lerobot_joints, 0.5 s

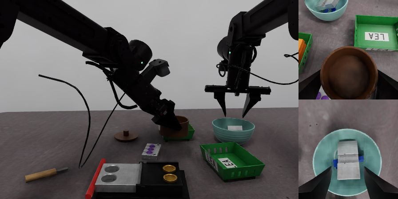R joints 3 123 110 -61 5 19, 478 -290 93, 24 -8 -97, -29 -96 0, 47. L joints -39 124 101 -31 26 32, 384 -93 103, 13 -68 -72, -98 -20 1, 74. Camera -224 4 307, 97 -7 -23, -7 -100 0
{"right_j1.pos": 3.4, "right_j2.pos": 123.2, "right_j3.pos": 109.6, "right_j4.pos": -61.4, "right_j5.pos": 5.2, "right_j6.pos": 19.4, "right_grip.pos": 51, "left_j1.pos": -38.7, "left_j2.pos": 123.9, "left_j3.pos": 101.1, "left_j4.pos": -31.0, "left_j5.pos": 26.3, "left_j6.pos": 32.0, "left_grip.pos": 80}

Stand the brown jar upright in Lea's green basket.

{"right_j1.pos": 3.4, "right_j2.pos": 123.2, "right_j3.pos": 109.6, "right_j4.pos": -61.4, "right_j5.pos": 5.2, "right_j6.pos": 19.4, "right_grip.pos": 51, "left_j1.pos": -48.2, "left_j2.pos": 128.7, "left_j3.pos": 106.7, "left_j4.pos": -26.8, "left_j5.pos": 19.4, "left_j6.pos": 22.9, "left_grip.pos": 67}
